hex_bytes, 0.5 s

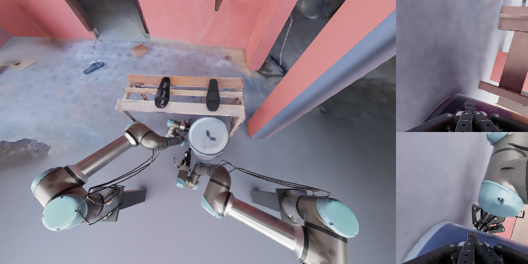R -80 1109 282, 20 30 93, -16 -93 33, 0. L 13 1136 469, 89 44 -11, 45 -86 23, 0. Camera 1178, 0 92 38, 100 1 0

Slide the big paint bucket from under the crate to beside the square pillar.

8007C28458107C67F6FFF800800800800800800FFB
